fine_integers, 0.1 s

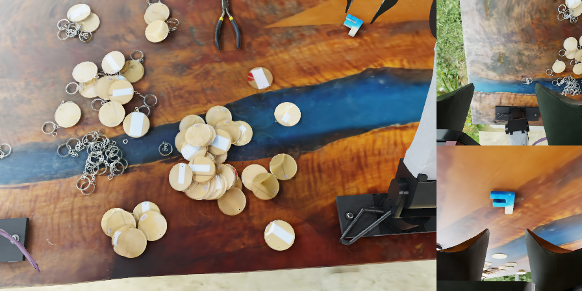R 395 -374 61, -5 0 -100, -56 -83 3, 50. L 278 426 313, 51 2 -86, 1 -100 -2, 87. Camera -104 -51 715, 34 -3 -94, -7 -100 0
39524,-37379,6111,29886,-9241,-715,5038,27842,42628,31252,-30100,-149,-8334,8700

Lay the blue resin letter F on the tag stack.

40965,-37772,3832,29676,-10154,-353,4994,27837,42623,31272,-30100,-148,-8346,8700
